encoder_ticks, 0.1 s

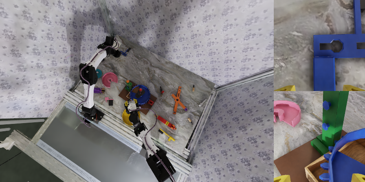R joints 62 90 32 38 15 5, 235 52 120, 65 69 -33, 73 -69 0, 49. L joints 11 141 120 -40 8 16, 583 412 43, 50 -2 -86, -7 -100 -2, 37. Camera 168 -44 942, 20 11 -97, 50 -87 0
2755,3074,2417,2481,2218,2107,49,2174,3647,3416,1590,2134,2226,37

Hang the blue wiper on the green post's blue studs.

2755,3074,2417,2481,2218,2107,49,2167,3672,3428,1600,2129,2209,37
